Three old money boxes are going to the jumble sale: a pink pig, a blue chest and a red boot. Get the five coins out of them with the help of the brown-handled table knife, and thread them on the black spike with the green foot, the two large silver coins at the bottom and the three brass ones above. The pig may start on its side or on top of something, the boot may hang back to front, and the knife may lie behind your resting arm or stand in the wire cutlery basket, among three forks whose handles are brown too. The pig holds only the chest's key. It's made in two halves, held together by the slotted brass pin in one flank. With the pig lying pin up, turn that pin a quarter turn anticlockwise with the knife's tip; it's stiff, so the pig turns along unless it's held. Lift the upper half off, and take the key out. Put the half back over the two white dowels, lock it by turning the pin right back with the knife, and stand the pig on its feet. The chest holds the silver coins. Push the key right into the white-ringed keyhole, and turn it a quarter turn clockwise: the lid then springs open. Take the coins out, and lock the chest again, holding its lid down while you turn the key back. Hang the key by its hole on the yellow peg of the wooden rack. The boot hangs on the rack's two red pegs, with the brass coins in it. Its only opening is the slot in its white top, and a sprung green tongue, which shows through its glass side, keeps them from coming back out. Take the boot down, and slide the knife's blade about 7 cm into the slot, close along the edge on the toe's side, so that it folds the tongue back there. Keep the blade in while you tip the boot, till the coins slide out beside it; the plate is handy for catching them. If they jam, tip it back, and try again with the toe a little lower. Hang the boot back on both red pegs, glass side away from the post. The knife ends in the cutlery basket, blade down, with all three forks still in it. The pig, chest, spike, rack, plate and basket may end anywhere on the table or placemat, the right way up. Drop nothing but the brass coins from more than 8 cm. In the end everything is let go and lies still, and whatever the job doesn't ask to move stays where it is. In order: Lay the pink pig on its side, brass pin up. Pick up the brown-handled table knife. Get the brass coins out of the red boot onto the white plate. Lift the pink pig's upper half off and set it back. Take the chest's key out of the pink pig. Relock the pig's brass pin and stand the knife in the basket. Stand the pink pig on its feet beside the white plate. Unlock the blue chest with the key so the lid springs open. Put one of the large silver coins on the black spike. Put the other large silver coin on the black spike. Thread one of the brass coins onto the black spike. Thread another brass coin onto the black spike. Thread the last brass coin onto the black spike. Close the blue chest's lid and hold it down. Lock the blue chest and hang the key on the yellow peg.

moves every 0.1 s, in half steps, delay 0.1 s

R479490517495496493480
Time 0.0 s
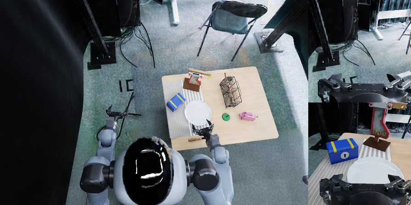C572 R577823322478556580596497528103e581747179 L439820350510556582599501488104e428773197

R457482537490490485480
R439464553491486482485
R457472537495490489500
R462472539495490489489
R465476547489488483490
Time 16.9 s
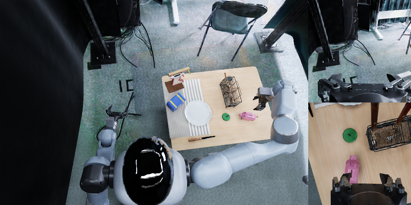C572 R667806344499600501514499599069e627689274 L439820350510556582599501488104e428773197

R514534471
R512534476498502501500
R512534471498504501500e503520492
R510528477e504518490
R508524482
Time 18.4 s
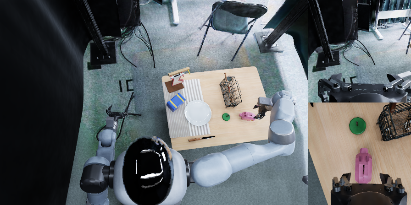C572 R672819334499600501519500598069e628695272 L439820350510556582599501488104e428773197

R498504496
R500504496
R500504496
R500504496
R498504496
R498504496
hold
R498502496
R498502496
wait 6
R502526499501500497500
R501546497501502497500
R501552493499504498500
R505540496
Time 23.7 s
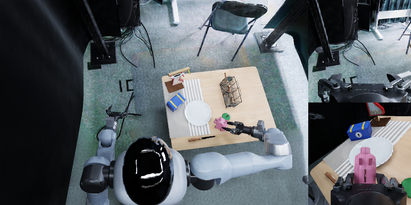C572 R615823314424555534559538571050e631709257 L439820350510556582599501488104e428773197

R352494486482542546490e505500465
R350492485479542545490
R348494488477542544490
R349494494474542543490
R346496498472542542490
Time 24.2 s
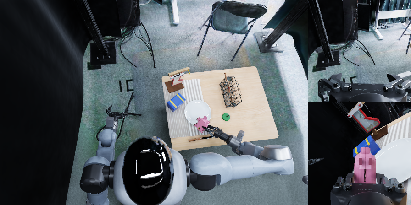C572 R578824313428533560561573533050e631711252 L439820350510556582599501488104e428773197

R346496508472544542490
R352496512469544541490e491548495
R374500525466542540490e488552492
R395500538466544538490
R422512553467542535490
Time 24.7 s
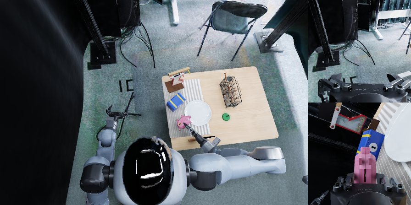C572 R551827318444533576541591491050e629720252 L439820350510556582599501488104e428773197

R434516561467540535490
R463532543480522521490
R478540520495506509490e481548490
R499532507e490530485
R503510503
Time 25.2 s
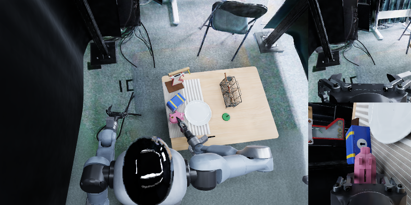C572 R540836327456539581520592466050e625732254 L439820350510556582599501488104e428773197

R497494503
R495492504
R494492502
R494492502
R493492505
R493492505
R493492505
R495492504
R495492504
R495492504
R495492504
R495492504
R495492504
R495492504
R499496503
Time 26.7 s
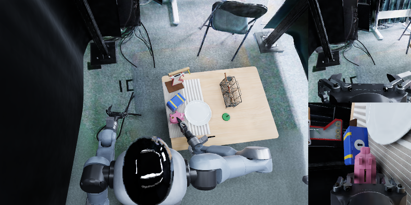C572 R540836327456539581520592466050e625733253 L439820350510556582599501488104e428773197

hold
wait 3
R500508500
R500518500
R500520500
R499518498
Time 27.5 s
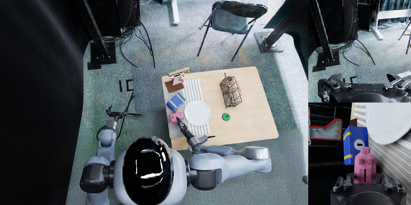C572 R540838328456539581519592467050e624735253 L439820350510556582599501488104e428773197

R500510500498500501514e497510486
R499506498498500501512e498508486
R503504497500502500511
R502506495
R500506496
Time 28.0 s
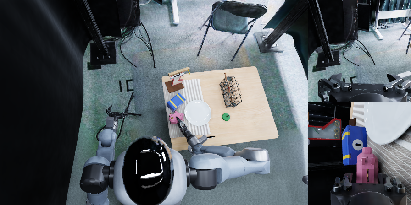C572 R540839328456538581519592467061e623736251 L439820350510556582599501488104e428773197

R501506497
R501506497
R509506485
R515506472
R520508464
R520508464
R521488466
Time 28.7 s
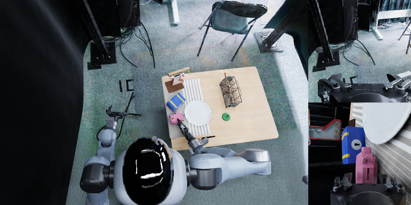C572 R543839323456538581519593467062e625732249 L439820350510556582599501488104e428773197

R519470466e519462473
R524454462489498483493e531426475
R527450461479496470493
R530462466473500459490
R527490465468506453494
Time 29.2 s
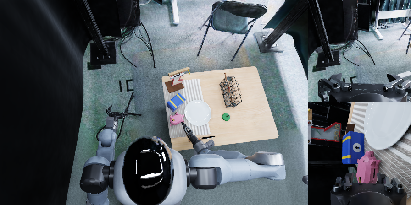C572 R550831316462552576534585459055e630721246 L439820350510556582599501488104e428773197

R527500461465516451492
R531500464464524454495
R526500463462532466491
R544508454458544465493e463610392
R555508445451556475488e457608414
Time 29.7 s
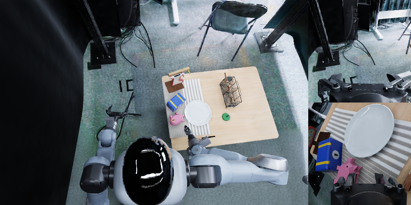C572 R558832309501582558552549430042e629721239 L439820350510556582599501488104e428773197

R564510440446564483492e455600443
R561506443444558501495e475548465
R551506449447546519500e497500477
R554508459452522530500
R562512456453506538500
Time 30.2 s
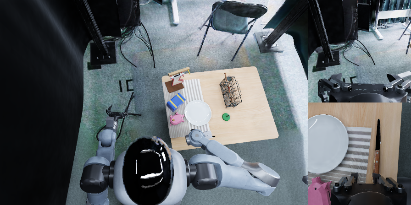C572 R570834295508599510519509402035e625731230 L439820350510556582599501488104e428773197

R552508475474504521500
R533506491492504501500e501492487
R500506485e495512487
R499504492
R501502491
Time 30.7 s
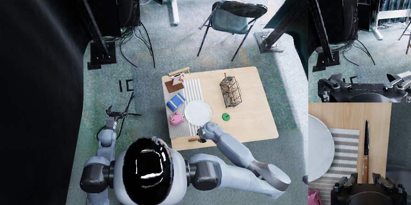C572 R576834293499600500518500402035e628723228 L439820350510556582599501488104e428773197

R501502491
R498504490
R499504492
R499502492
R501502491
R500502489
R500504489
R501502491
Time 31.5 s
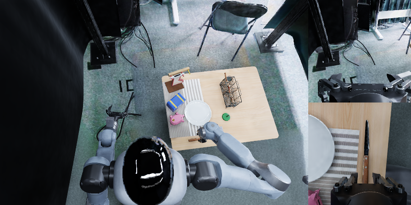C572 R576835293499600500518500402035e628723228 L439820350510556582599501488104e428773197

R499502492
R499502492
R499502492
R500504489
R500504489
R499502492
R500502494
R500502494
R500502494
R500502494
R500502494
R500502496
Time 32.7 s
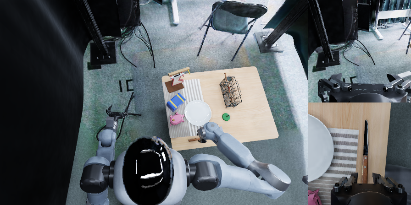C572 R576835292499600499518499402035e628724228 L439820350510556582599501488104e428773197

hold
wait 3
R499522498500500500493
R497540499500502500493
R498542501500502500495
R500532504e481538484
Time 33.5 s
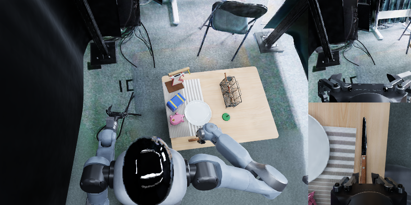C572 R576840291499600498517498401029e627727227 L439820350510556582599501488104e428773197

R502526504e483532485
R501522502
R502518504
R500514504
R500514504
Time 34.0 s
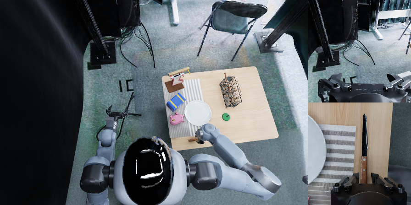C572 R576846291499600498516498401028e624733225 L439820350510556582599501488104e428773197

R502510504
R502510504
R502510504
R499508503502498499472
R500502504502498499472
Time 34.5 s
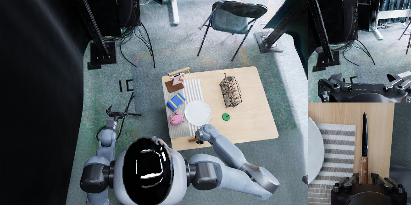C572 R576849291499600499517499401018e623735225 L439820350510556582599501488104e428773197

R499500503500500500482
R499500503500500500484
R499500503501500502484
R499500503501500502484
hold
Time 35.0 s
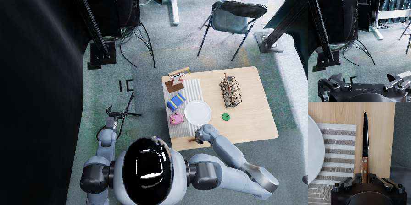C572 R576849292499600499516499401016e623734225 L439820350510556582599501488104e428773197

hold
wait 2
R510464504506490498490
R519428510510480498490
R530444520516458498490
R539480523520442496490e530410516
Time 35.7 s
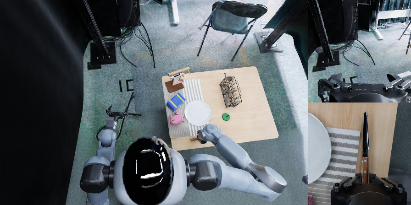C572 R579841294499600504527504404016e627725227 L439820350510556582599501488104e428773197

R552498516517438493490e526412526
R558498520514440492490
R564498524510438492490
R567500522504438490490
R575502526495438489490e504454548
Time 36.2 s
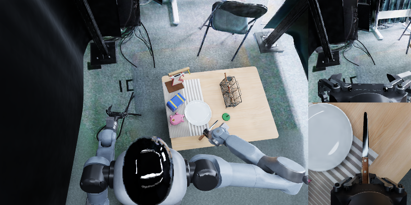C572 R591839300497599517574513434016e633702238 L439820350510556582599501488104e428773197

R578502529487438490490e499470546
R589506538479448491490
R589512539472454490490
R563530528481474490490e456452669
R530548511493492494490e462488619
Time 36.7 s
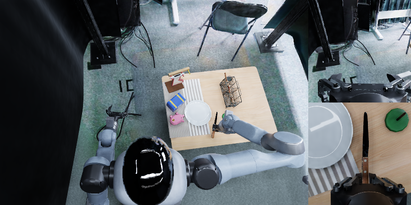C572 R609841308498600501597502474016e630690262 L439820350510556582599501488104e428773197

R513542488
R507526491
R500508504
R498502505
R497500503
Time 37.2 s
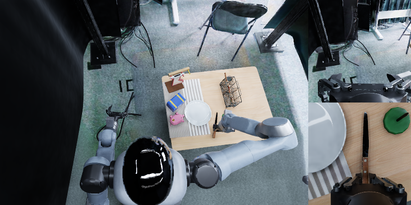C572 R611848308500600498597499476016e626689277 L439820350510556582599501488104e428773198

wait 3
R499500503502500499514 L548498522503518497481
R499500503502500499514 L596498545503536492481
R497500499500500500512 L616496557505544491469e422520585
L613498556506544493479e424518595
L612502554508544493470
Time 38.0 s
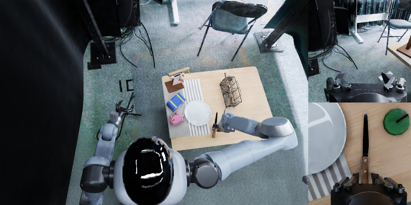C572 R612848308501600499597499476029e626689275 L460819360536552578592496460072e418777212

L615502555509544490479
R495460515507500501500 L611504556510542492475
R494420528514500503500 L609504557510542492485
R484440561538504508500 L611504555511542489484
R474480584558508509500 L609506555513540488491
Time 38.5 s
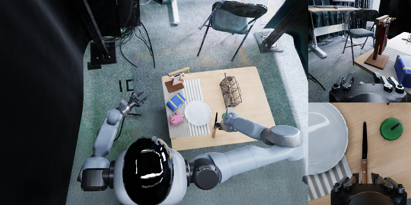C572 R612839313500600508597502476029e629688263 L487817372565541564571494430041e413780237

R478500541562508505500 L611508555513540488494
R481498506563506500500 L609508557513540488500
R478502472563512496505 L606508559513538488500
R480494467563510490505 L608512558513536488500
R481508421553508481500 L559516534506520493500e536466600
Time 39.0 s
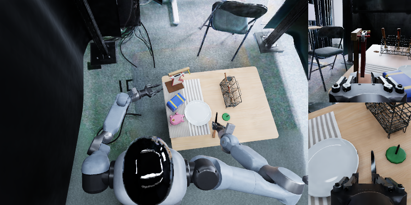C572 R608836320505575566596514476033e628709219 L520815386590522537538500407034e423778269

R487516399549506472500 L512518513e498480542
R496530379533504474500e421570374 L487520499
R510542364517502478500e415550381
R517526415507502486500 L503496503
R512516465
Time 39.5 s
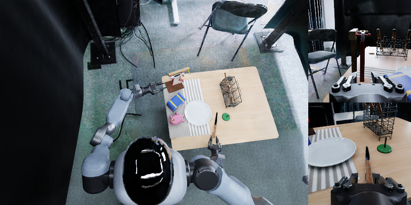C572 R607841296519552583597501477033e615723195 L521818388591522535536500407034e426774279

R502498506
hold
hold
hold
Re479508476
Re459514456
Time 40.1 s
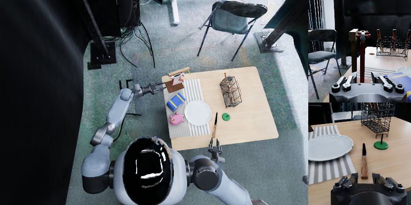C572 R607841295519551584597500477033e610724190 L522817388591522535536500407034e426774279

R503500497e449516449
R506500498e446516453
R506498498e445518455
R504500498e442520459
R503500497e442522463
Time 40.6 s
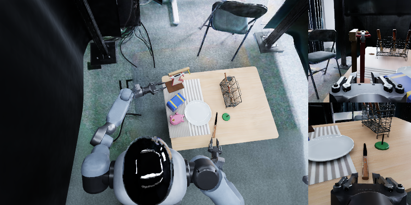C572 R608841294519552583597500477033e599728180 L522817388591522535536500407034e426774279

Re439522466
R504498500e439524471
R505498502e436526474
R503498503e435528479
R503498503e434528481
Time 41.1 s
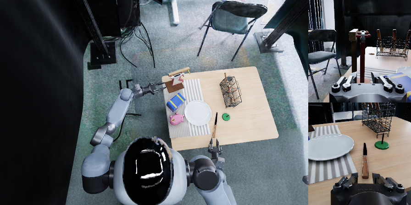C572 R608841294519552583597500477033e582735172 L522817388591522535536500407034e426774279

Re434528486
R504498500e433528490
R504498500e433528495
R504498500e432530497
R504498500e432530502
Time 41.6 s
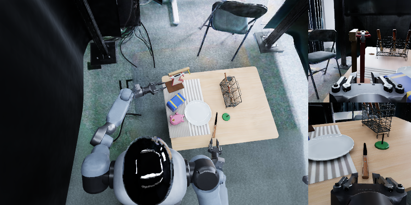C572 R607841294519552583597500477033e567741170 L522817388591522535536500407034e426774279

R503498503e433530505
R503498503e435532511
R503498503
R504498500
hold
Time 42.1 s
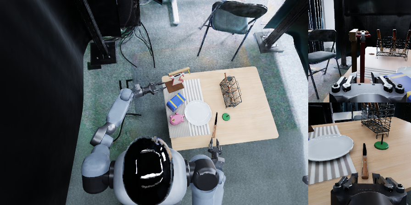C572 R608841294520551583597500477033e553748171 L522817388591522535536500407034e427774280

hold
hold
L526504511500502500487
L548508522502502499487
L554506521502500499491
L533512517
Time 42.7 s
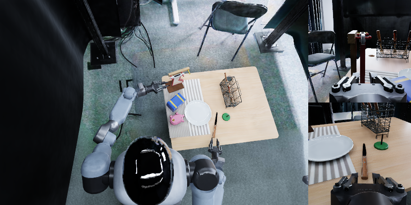C572 R608841294520551583597500477033e553748171 L528817391592520535535501406023e431772284

L524514512e512482530
L524510512e508480531
L518512508
L508508503
L508504503
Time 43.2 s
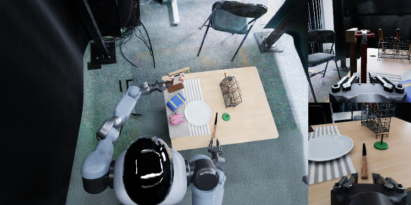C572 R608841294520551583597500477033e553748171 L535819393591521535536500407023e435769289

L510506504
L515504505e506486519
L512506504e504486520
L509508505
L506506504
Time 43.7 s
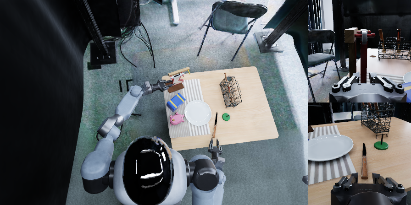C572 R608841294520551583597500477033e553748171 L538820395591521535536500407023e437767292

L504502500500502500477
L498502501500500500477
L498502501500500500486
L499502498500500500487
L499502498500500500486
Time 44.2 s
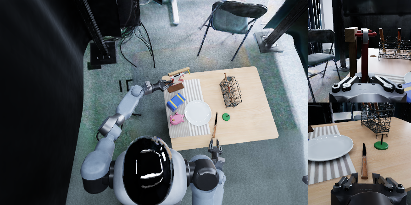C572 R608841294520551583597500477033e554748171 L539820395591521535535501407014e438767293

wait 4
R504510520500500500494
R508520536500500500494
R509520544e560514521
R507516534e572500512
R503514524
R501514519
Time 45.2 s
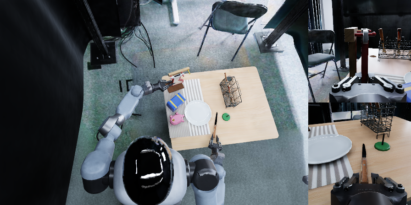C572 R610845301520552583597500477028e563750175 L539820395591521535535501406014e438767293

R503510518e543498511
R504508516e551492509
R501508513
R499508509
R503506512
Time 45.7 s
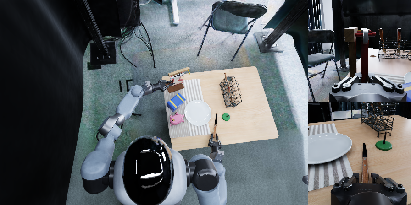C572 R610848304520552583597500477028e570750177 L539820395591521535535501406014e438767293

R505506513e534496510
R502504510500498500472e533494508
R499502503500498500472
R499502498500500500482
R499502498500500500483
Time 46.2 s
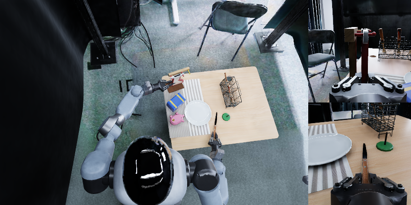C572 R611848306520551584597500477018e574750178 L539820395591521535535501407014e438767293

R499502498500500500483
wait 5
R499460503500494500490 L500496500
R500418504500488500490 L501492497
R503398523504466498490 L504492490
R497408536506448498490 L510492483
R507418534505442496490 L514492477
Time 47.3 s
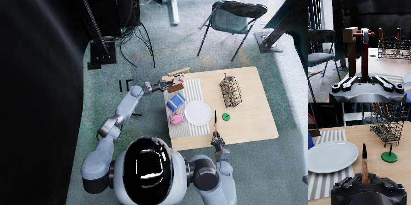C572 R609835308505551586600501494018e583741176 L538820394591521535536500407014e436768291

R505424528501442497490 L515492474e475504491
R509426529498444496490 L520484468e468504489
R508424531498444496490 L524480462
R502430536497448497490 L531458455511502500490
R498438542496454495490 L535442453519500503490
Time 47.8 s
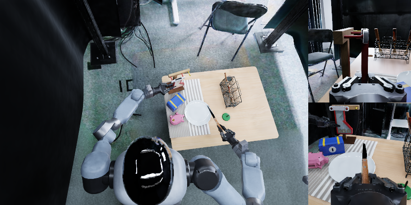C572 R609815315458552574587500549018e608727189 L541819386591522536536503407014e429771286

R482464551497474497490 L540446471541498509490
R473486556499492498490 L543462485560496515490
R472496533 L542482487563494518490
R484492515 L538490487561494518490e501500502
R496496506 L541486490560492521490e506496509
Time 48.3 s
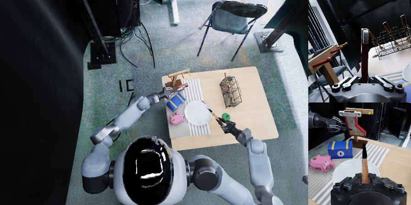C572 R605811324451554568581500558018e617724199 L547815382585517549537546419014e426773280

R498496505 L539484491560492525490
R498496505 L538482493558490526490
R498494505 L540484492557488529490
R498494505 L539488491555486529490
R498494505 L537492489554486532490
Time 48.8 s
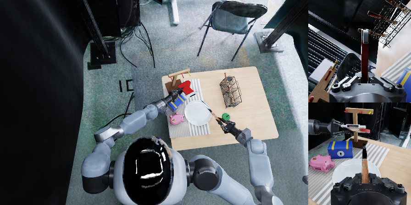C572 R605811324451554568581500558018e617724199 L555814380576509564524588459014e430774281

R498494505 L534494493553486535490
R498494505 L534492493551484535490
R497496503 L524490497530492520490
R499498503 L514490498508498503490
L500490506
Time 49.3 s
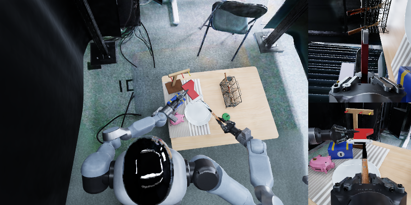C572 R604811324451554568581500558018e617724199 L561815377567502574502600496014e438774281

L502486506
L504486505
L504486505
L504486505
L504486505
L504486505
L505488502
L505490502
